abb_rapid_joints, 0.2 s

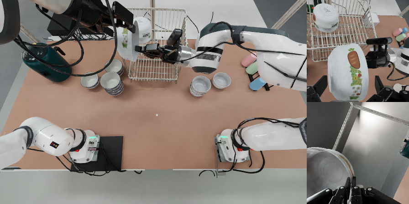R joints 14 -4 33 -126 135 120 -74, 346 89 535, 4 97 22, 41 19 -89, 7. L joints -28 -32 -18 -108 -12 113 -34, 300 118 652, 38 -44 -81, -28 -89 35, 89. Camera -55 18 936, 36 1 -93, -1 -100 -2
T_ROB_R: MoveAbsJ [14.3,-4.2,33.5,-125.7,135.4,119.6,-73.8], vmax, fine, tool0;
T_ROB_R: g_MoveTo 7.0;
T_ROB_L: MoveAbsJ [-28.1,-31.8,-18.3,-107.9,-11.8,113.2,-33.6], vmax, fine, tool0;
T_ROB_L: g_MoveTo 89.2;

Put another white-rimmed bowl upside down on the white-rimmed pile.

T_ROB_R: g_MoveTo 0.0;
T_ROB_L: MoveAbsJ [-28.7,-32.3,-17.7,-109.0,-12.1,113.6,-31.7], vmax, fine, tool0;
T_ROB_L: g_MoveTo 89.6;
